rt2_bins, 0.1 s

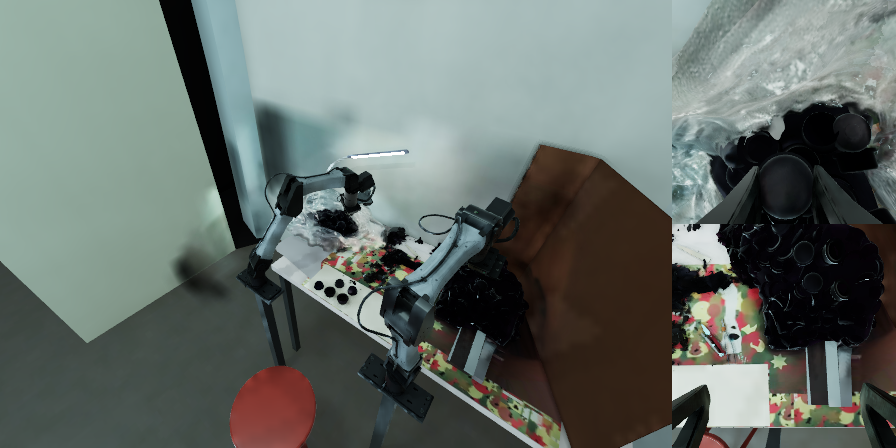R 279 -351 326, 49 1 -87, 1 -100 -1, 98. L 470 201 167, 36 29 -89, -44 -79 -43, 34. Camera -382 -388 881, 63 49 -61, 62 -79 0

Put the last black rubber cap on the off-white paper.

0 128 128 128 128 128 128 0 112 124 132 124 128 124 179
